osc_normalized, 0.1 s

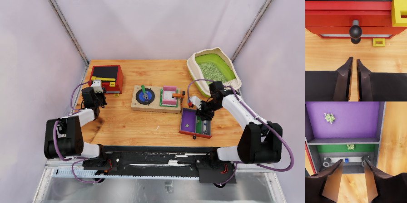R 243 -258 80, 9 37 -92, 98 -19 2, 37. L 372 349 71, 86 4 -50, 4 -100 0, 7. Camera -115 11 854, 50 2 -86, 2 -100 -2

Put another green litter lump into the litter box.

[0.000, 0.000, 0.000, -0.002, 0.006, 0.002, 0.13, 0.000, 0.000, 0.000, 0.000, 0.000, 0.000, 0.84]
